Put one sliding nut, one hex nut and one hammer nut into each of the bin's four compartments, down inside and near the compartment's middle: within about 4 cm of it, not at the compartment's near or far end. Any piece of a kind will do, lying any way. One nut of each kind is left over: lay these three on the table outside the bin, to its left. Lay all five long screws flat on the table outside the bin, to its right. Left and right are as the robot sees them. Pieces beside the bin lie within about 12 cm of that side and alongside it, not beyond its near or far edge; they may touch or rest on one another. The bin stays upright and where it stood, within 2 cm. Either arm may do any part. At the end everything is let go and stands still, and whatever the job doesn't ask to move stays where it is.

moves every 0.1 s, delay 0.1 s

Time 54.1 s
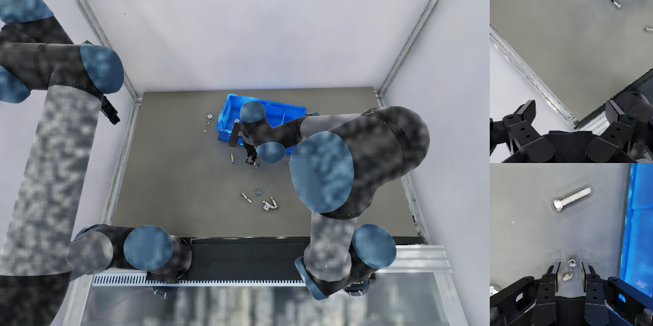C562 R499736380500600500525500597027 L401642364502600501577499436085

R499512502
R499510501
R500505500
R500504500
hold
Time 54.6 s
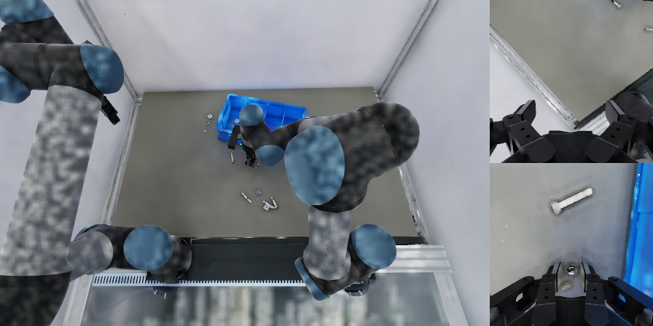C562 R498739380500600500525500597027 L401642364502600501577499436085

hold
R500500500500501500473
R500500500500501500473
R500500500500500500476
R500499500500500500488
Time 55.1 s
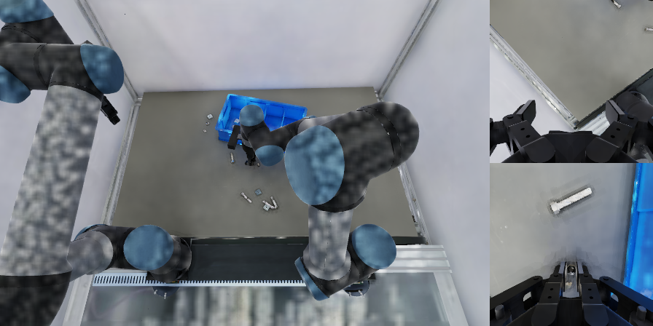C562 R498740380500600500526500597013 L401642364502600501577499436085

R500480500500500500487
R500461500500500500487
R500447514
R499448527
R499449538
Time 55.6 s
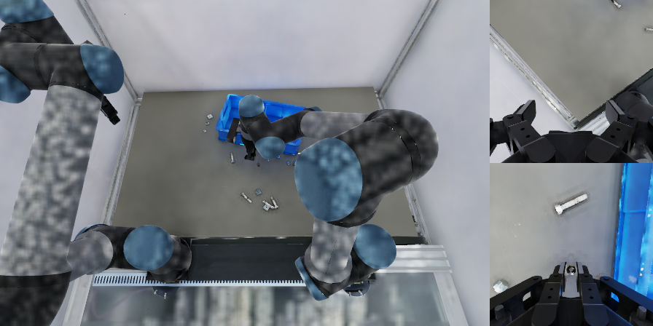C562 R498727382500600499525500597013 L401642364502600501577499436085

R500449539
R501449540
R501449540
R501466527
R502484513
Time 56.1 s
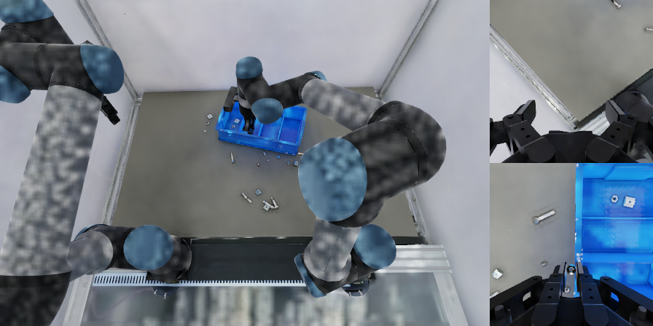C562 R497704399500600500525500597013 L401642364502600501577499436085

R503498503
R503498503
R503498503
R502499502
R502499502
R501499501
hold
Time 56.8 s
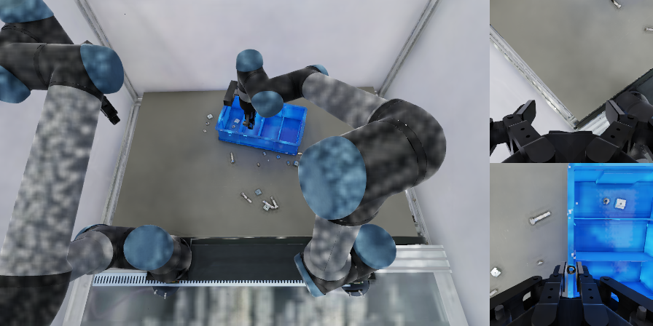C562 R498704400500600500525500597013 L401642364502600501577499436085

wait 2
R499508507
R498531524
R497561542
R498583551
R500584546
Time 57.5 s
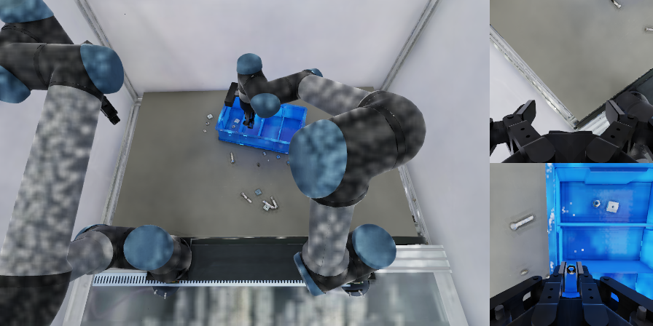C562 R497717409500600500525500597013 L401642364502600501577499436085

R502564531
R502533514
R501511504
R500502501
R500502500
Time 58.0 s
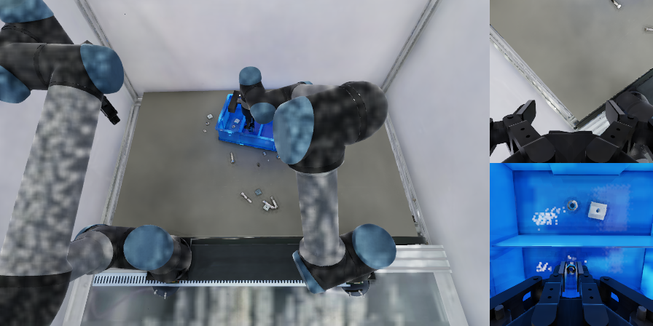C562 R498736419500600500525500597013 L401642364502600501577499436085

R500503500
R500503500
hold
hold
hold
R500500499500500500514
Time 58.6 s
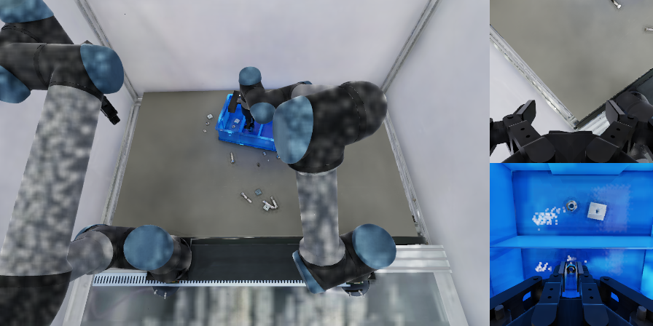C562 R497737420500600500525500597013 L401642364502600501577499436085

R500500499500500500507
R500489500500500500507
R500478500
R500459499500508500500
R500449498500517500500
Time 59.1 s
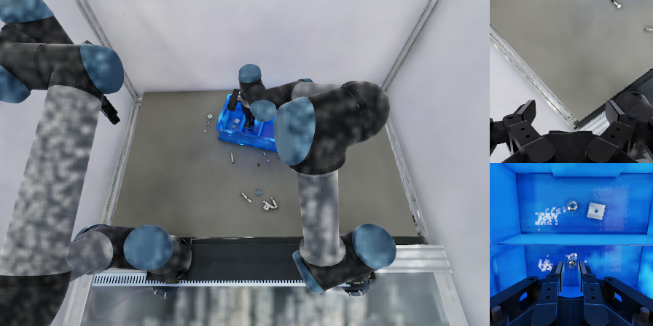C562 R498731419500600499527501596020 L401642364502600501577499436085

R502450482500524500500
R503460465501524500500
R504467452501523500500
R502468450501523500500
R502468450500523500515
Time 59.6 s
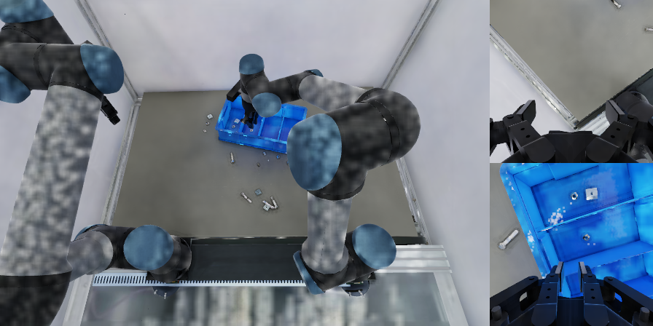C562 R500715408500600500557500582020 L401642364502600501577499436085

R502468449500523500515
R501479466500514500514
R499490483501506500500
R497499497
R497499497
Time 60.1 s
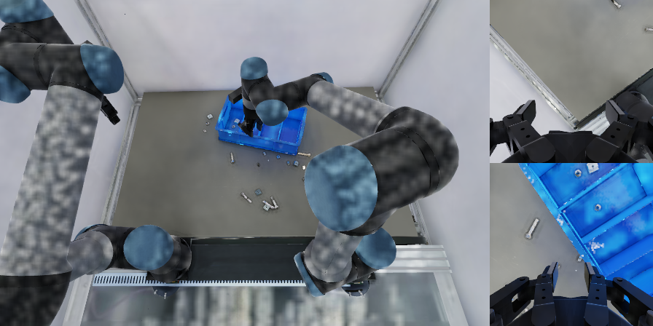C562 R501706394501600500575500566035 L401642364502600501577499436085

R497499497
R497499497
R498499498
hold
hold
